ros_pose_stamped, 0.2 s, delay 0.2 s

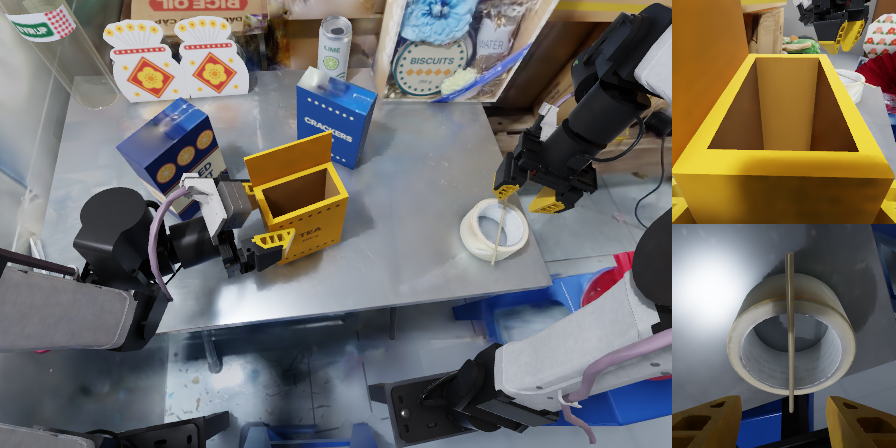R 260 -364 108, -13 10 -99, -52 -85 -2, 43. L 270 -2 119, 28 -96 -10, -96 -28 2, 56. Camera 59 -8 551, 40 -15 -91, -16 -98 9
right_pose: {position: {x: 0.2602, y: -0.3637, z: 0.1085}, orientation: {x: -0.960, y: 0.268, z: 0.075, w: 0.030}}
right_gripper: {position: 0.0427}
left_pose: {position: {x: 0.2705, y: -0.0018, z: 0.1185}, orientation: {x: 0.595, y: -0.440, z: 0.534, w: 0.408}}
left_gripper: {position: 0.0557}

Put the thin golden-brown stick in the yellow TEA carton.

right_pose: {position: {x: 0.2588, y: -0.3677, z: 0.1040}, orientation: {x: -0.961, y: 0.260, z: 0.089, w: 0.028}}
right_gripper: {position: 0.0437}
left_gripper: {position: 0.0458}
